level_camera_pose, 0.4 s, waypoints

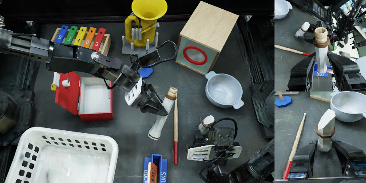R 206 735 238, -5 45 89, 100 4 4, 31. L 66 584 241, 81 46 -36, 5 -66 -75, 24. Camera 770, 0 89 45, 100 1 0
R552684310495545589600504504031 L517646310581546464505434425024

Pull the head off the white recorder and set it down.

R551685309495545589600503504000 L517646310582546464505433426000
